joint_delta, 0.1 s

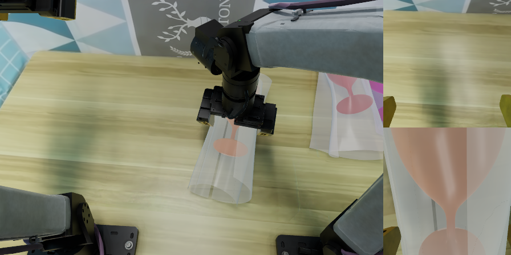R joints 39 96 66 -58 6 51, 241 -55 70, 10 -6 -99, -20 -98 4, 94. L joints 12 76 98 -84 5 10, 271 275 313, 49 1 -87, 2 -100 -1, 94. Camera -84 3 551, 55 6 -83, 6 -100 -3

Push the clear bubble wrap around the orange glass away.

R499506491536502500495
